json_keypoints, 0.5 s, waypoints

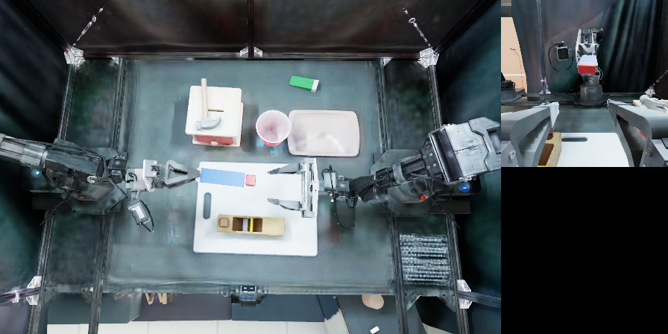R -41 -58 183, 1 99 15, 100 -1 -1, 54. L -28 120 251, -4 -99 -16, 2 -17 99, 5. Camera -176 -12 974, 23 1 -97, 1 -100 -1
{"right": {"points": [-41.5, -176.5, 165.3, -77.8, -57.6, 183.0, -3.5, -58.0, 182.5]}, "left": {"points": [-23.3, 238.1, 271.0, -28.1, 117.8, 263.3, -28.5, 121.8, 239.1]}}

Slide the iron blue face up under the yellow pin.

{"right": {"points": [-41.5, -176.6, 165.6, -77.8, -57.6, 183.0, -3.6, -58.0, 182.5]}, "left": {"points": [-36.5, 230.3, 245.3, -38.2, 110.3, 234.3, -38.2, 113.8, 214.6]}}
